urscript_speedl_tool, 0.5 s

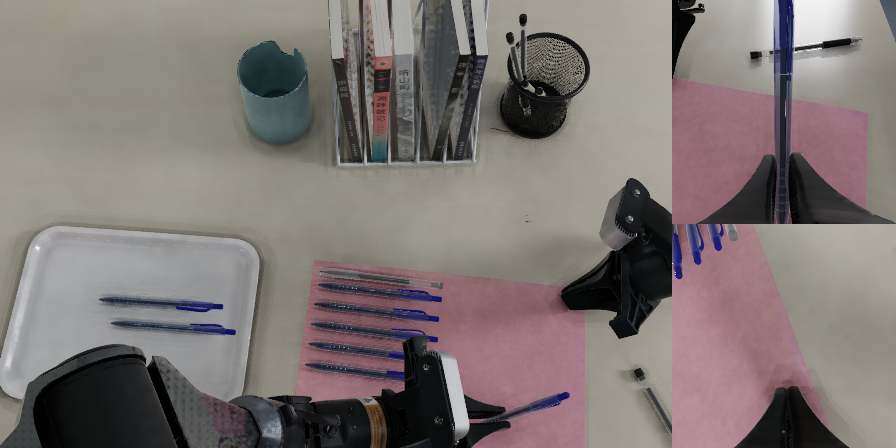R 238 839 283, -69 72 -4, 41 45 80, 0. L 134 813 147, 88 46 14, 15 2 -99, 8. Camera 853, -2 92 40, 100 2 0

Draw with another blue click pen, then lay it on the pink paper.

speedl(in_tool([0.000, 0.000, 0.000, 0.00, 0.00, 0.00]), a=5) # right
rq_move(255) # right
speedl(in_tool([0.013, -0.111, 0.026, 0.19, 0.01, -0.10]), a=5) # left
rq_move(255) # left
